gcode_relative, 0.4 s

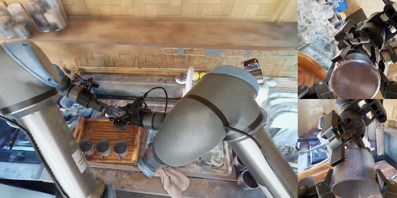R 461 236 175, 26 92 -29, 93 -32 -16, 65. L 462 244 178, -34 -92 -20, -53 1 85, 66. Camera 70 1 870, 57 10 -82, 11 -99 -5

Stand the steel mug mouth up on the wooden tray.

T1 G91 G1 X0.3 Y0.4 Z0.0 A0.0 B0.0 C0.0 S36.1
T2 G91 G1 X0.0 Y0.0 Z0.0 A0.0 B0.0 C0.0 S87.2
